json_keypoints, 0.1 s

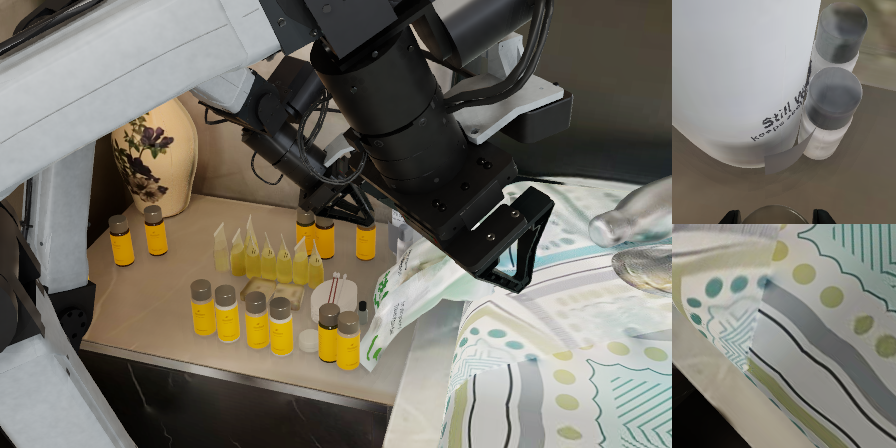R 276 -185 315, 51 2 -86, 3 -100 0, 98. L 443 222 74, 63 -38 -68, -51 -86 1, 23. Camera -34 -539 615, 42 74 -53, 87 -49 0
{"right": {"points": [214.1, -187.7, 417.9, 273.9, -126.3, 315.2, 277.5, -244.4, 314.7]}, "left": {"points": [367.0, 267.1, 155.0, 432.1, 203.4, 74.0, 453.7, 240.2, 73.6]}}

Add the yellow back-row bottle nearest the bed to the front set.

{"right": {"points": [213.9, -187.7, 417.8, 273.9, -126.3, 315.2, 277.6, -244.4, 314.7]}, "left": {"points": [371.0, 268.8, 174.0, 442.1, 211.1, 94.7, 458.4, 238.9, 95.6]}}
